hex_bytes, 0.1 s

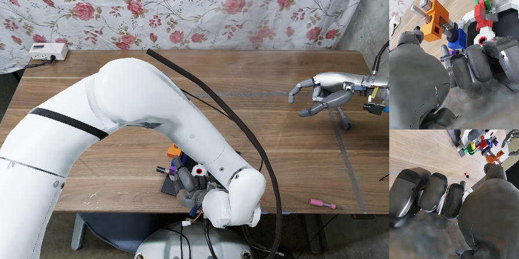R 279 603 464, -66 68 -32, 22 -23 -95, 44, tips -55 -127 240, -53 -181 241, -18 -133 140, 0 -134 138, 15 -145 126. L -44 709 354, -20 6 98, 8 100 -5, 37, tips -64 140 220, -64 187 220, -27 150 121, -12 153 121, 8 162 108. Camera 866, 0 84 55, 100 0 0

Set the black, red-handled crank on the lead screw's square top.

8008008008008008008438008008008008008008008008008008008008008008008017FF7D280080080093C800800800800800800800800800800800800800800800
